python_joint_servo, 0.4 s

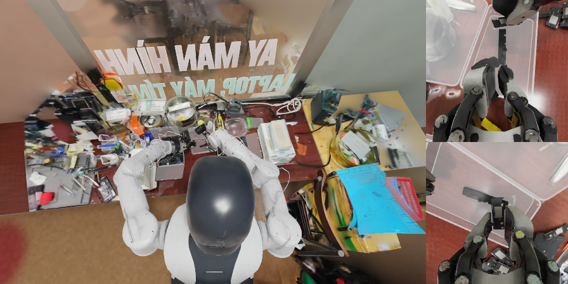R joints -19 -85 13 -54 -29 9 61, 545 28 48, 30 24 -92, 64 -77 0, 17. L joints 10 -61 39 -50 23 -33 34, 529 124 46, 30 -84 -46, -94 -34 0, 0. Camera 13 7 1237, 41 0 -91, 1 -100 1
right.servo_j([-0.340, -1.482, 0.235, -0.938, -0.506, 0.157, 1.068])
right.gripper.move(0.017)
left.servo_j([0.167, -1.070, 0.678, -0.874, 0.397, -0.570, 0.600])
left.gripper.move(0.000)

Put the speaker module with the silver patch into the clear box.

right.servo_j([-0.360, -1.524, 0.229, -0.849, -0.515, 0.130, 1.018])
right.gripper.move(0.001)
left.servo_j([0.165, -1.069, 0.682, -0.877, 0.397, -0.573, 0.592])
